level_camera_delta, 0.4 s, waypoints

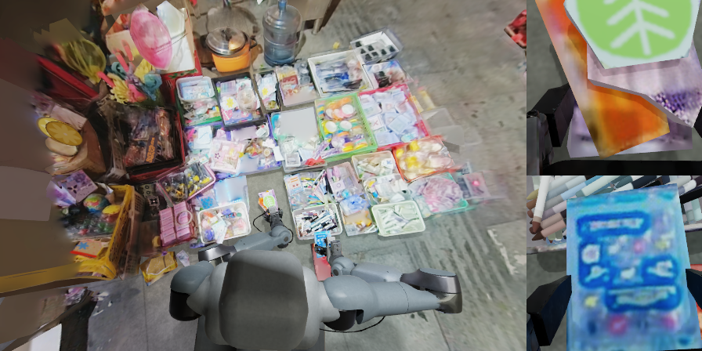R 328 1382 140, -3 90 44, 100 0 7, 86. L 47 1469 349, -13 77 62, 96 -5 27, 75. Camera 1504, 0 93 36, 100 0 0

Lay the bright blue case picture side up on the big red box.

R509505476500500500459 L493500523501501501460
